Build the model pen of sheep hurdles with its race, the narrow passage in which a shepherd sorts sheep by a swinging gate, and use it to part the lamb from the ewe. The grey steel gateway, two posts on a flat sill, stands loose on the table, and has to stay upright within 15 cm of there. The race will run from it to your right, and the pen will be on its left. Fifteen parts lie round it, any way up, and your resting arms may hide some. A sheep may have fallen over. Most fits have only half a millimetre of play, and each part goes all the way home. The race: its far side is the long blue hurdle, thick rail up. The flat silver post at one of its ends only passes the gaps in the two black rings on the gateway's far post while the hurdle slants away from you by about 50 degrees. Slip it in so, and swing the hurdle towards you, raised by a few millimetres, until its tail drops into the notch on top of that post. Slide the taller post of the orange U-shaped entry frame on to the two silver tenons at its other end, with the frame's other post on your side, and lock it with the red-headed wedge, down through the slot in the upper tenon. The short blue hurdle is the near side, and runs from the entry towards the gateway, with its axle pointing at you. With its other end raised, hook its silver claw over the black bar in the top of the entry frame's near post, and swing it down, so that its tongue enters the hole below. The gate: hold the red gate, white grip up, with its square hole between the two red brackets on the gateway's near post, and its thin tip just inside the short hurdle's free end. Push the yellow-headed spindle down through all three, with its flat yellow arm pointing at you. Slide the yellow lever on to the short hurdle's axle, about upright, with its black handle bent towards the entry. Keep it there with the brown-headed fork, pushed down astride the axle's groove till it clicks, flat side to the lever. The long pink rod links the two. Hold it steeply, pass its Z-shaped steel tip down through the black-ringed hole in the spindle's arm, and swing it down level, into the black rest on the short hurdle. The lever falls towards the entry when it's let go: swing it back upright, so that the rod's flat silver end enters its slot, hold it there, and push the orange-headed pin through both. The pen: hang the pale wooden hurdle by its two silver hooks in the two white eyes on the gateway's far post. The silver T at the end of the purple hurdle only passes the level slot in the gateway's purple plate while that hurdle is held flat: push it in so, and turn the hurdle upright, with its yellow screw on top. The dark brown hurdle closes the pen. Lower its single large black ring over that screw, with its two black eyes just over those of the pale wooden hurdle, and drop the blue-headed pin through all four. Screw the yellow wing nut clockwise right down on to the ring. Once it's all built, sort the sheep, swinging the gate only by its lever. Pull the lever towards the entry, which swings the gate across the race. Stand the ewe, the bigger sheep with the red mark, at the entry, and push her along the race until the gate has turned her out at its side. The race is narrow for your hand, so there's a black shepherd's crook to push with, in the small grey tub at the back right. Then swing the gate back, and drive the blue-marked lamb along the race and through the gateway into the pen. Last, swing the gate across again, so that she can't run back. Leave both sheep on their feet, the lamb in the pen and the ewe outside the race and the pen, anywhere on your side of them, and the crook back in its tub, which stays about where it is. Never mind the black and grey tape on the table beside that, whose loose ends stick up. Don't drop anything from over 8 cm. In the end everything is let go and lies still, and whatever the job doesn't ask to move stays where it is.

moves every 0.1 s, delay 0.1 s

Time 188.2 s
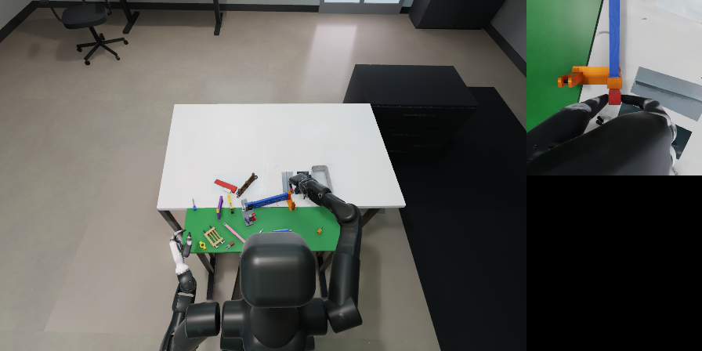C556 R536791426489599495470502595013e576722357 L415769361549480585417460538014e415792254

hold
R499499500500500500520
R499499500500500500520
R499499500500500500513
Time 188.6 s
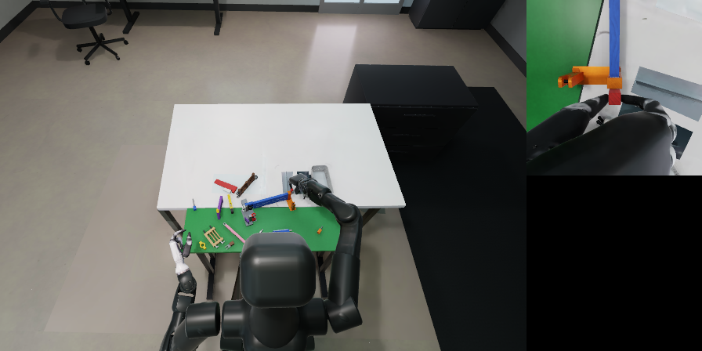C556 R535791425489599494470502595017e576722357 L415769361549480585417460538014e415792254

R501499502
R502499502
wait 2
R502491501
R503483502
